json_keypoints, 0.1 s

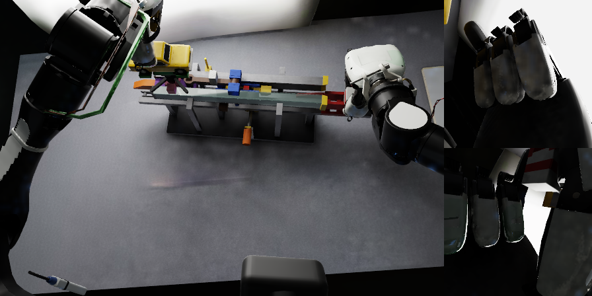R 470 -135 122, 1 65 -76, -100 3 2, 27, tips 48 99 69, 50 47 74, 23 76 8, 36 74 -7, 49 74 -22. L 484 228 303, -3 -35 -94, 100 -1 -2, 49, tips 26 -117 65, 26 -43 69, 13 -81 2, 28 -79 -10, 44 -78 -23. Camera 142 22 852, 28 12 -95, 7 -99 -11
{"right": {"points": [468.8, -212.3, 213.7, 493.6, -135.6, 121.8, 446.5, -134.0, 122.5], "thumb": [48.0, 99.4, 69.0], "index": [50.2, 47.5, 73.7], "middle": [23.2, 75.7, 8.3], "ring": [35.7, 74.4, -7.2], "little": [48.9, 74.5, -22.2]}, "left": {"points": [487.6, 270.8, 415.5, 518.8, 228.0, 302.4, 449.9, 228.9, 304.1], "thumb": [25.7, -116.7, 65.5], "index": [26.1, -42.7, 68.6], "middle": [12.8, -80.7, 2.5], "ring": [28.3, -79.3, -10.3], "little": [44.1, -78.0, -23.0]}}

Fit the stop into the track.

{"right": {"points": [468.2, -203.8, 214.0, 480.2, -127.0, 122.1, 460.2, -126.1, 122.4]}, "left": {"points": [487.7, 270.9, 415.4, 521.7, 228.0, 302.3, 447.1, 229.0, 304.1], "thumb": [25.7, -116.6, 65.5], "index": [26.1, -42.8, 68.6], "ring": [28.4, -79.3, -10.2]}}
